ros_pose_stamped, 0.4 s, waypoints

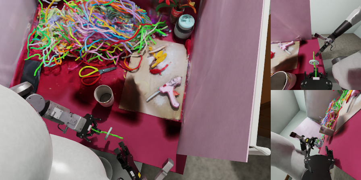R 120 -119 81, 66 72 22, 36 -4 -93, 67. L 156 -20 102, -9 -74 -67, -99 11 0, 4. Camera 135 -174 934, 25 7 -97, 29 -96 0
right_pose: {position: {x: 0.1204, y: -0.1194, z: 0.0811}, orientation: {x: -0.608, y: 0.136, z: -0.388, w: 0.679}}
right_gripper: {position: 0.0673}
left_pose: {position: {x: 0.1555, y: -0.0199, z: 0.1017}, orientation: {x: 0.609, y: -0.681, z: 0.270, w: 0.304}}
left_gripper: {position: 0.0040}

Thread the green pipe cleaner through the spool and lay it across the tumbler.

right_pose: {position: {x: 0.1195, y: -0.1197, z: 0.0795}, orientation: {x: -0.610, y: 0.140, z: -0.386, w: 0.678}}
right_gripper: {position: 0.0683}
left_pose: {position: {x: 0.1962, y: -0.0247, z: 0.1311}, orientation: {x: 0.636, y: -0.656, z: 0.288, w: 0.287}}
left_gripper: {position: 0.0000}
